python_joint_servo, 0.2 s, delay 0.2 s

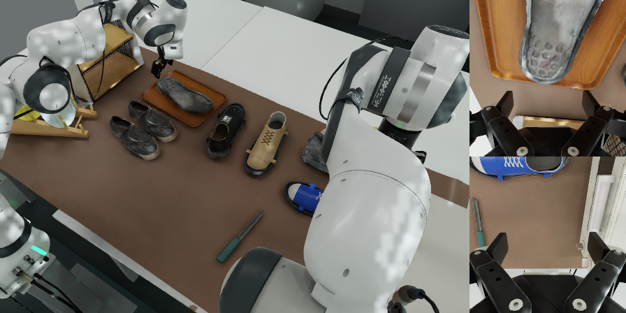R joints 4 2 -6 -93 -2 86 0, 532 -427 318, -16 -1 -99, 0 -100 1, 87. L joints -4 46 -10 -61 28 103 71, 762 427 101, 1 35 -94, -100 -7 -3, 87. Camera -6 -375 965, 51 31 -80, 52 -85 1
right.servo_j([0.062, 0.036, -0.098, -1.617, -0.028, 1.501, -0.007])
right.gripper.move(0.087)
left.servo_j([-0.076, 0.796, -0.177, -1.057, 0.497, 1.800, 1.240])
left.gripper.move(0.087)

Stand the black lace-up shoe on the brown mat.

left.servo_j([-0.169, 0.821, -0.176, -0.967, 0.391, 1.679, 0.813])
left.gripper.move(0.088)
